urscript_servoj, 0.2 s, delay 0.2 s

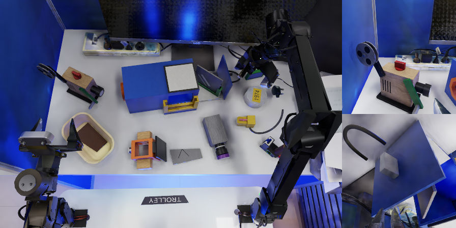R joints -2 118 115 -72 -21 130, 455 -255 148, 21 35 -91, -78 63 7, 9. L joints 2 5 0 7 3 0, 254 306 172, 100 -2 -1, -2 -100 0, 88. Camera 7 -2 856, 37 -3 -93, -2 -100 3
servoj([-0.0317, 2.0637, 2.0018, -1.2550, -0.3726, 2.2761]) # right
rq_move(228) # right
servoj([0.0387, 0.0953, 0.0068, 0.1238, 0.0567, -0.0043]) # left
rq_move(0) # left

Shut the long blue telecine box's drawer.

servoj([-0.1311, 2.1093, 1.8465, -1.0822, -0.5283, 2.1941]) # right
rq_move(229) # right
